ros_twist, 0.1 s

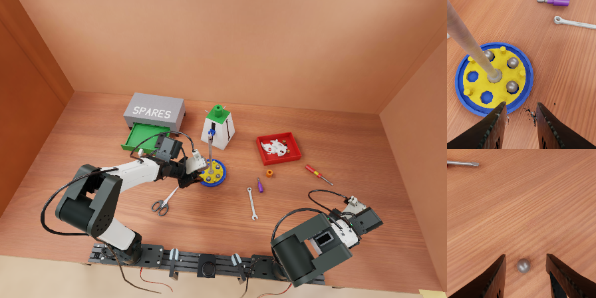R 177 -463 57, 50 -32 -80, -55 -84 0, 39. L 289 60 82, 24 -62 -74, -93 -37 1, 28. Camera -132 -47 920, 55 3 -83, 9 -100 2

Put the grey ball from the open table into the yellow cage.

right_twist: {linear: {x: 0.000, y: 0.000, z: 0.000}, angular: {x: 0.00, y: 0.00, z: 0.00}}
right_gripper: {position: 0.040}
left_twist: {linear: {x: -0.001, y: 0.002, z: -0.004}, angular: {x: 0.00, y: 0.00, z: 0.00}}
left_gripper: {position: 0.027}
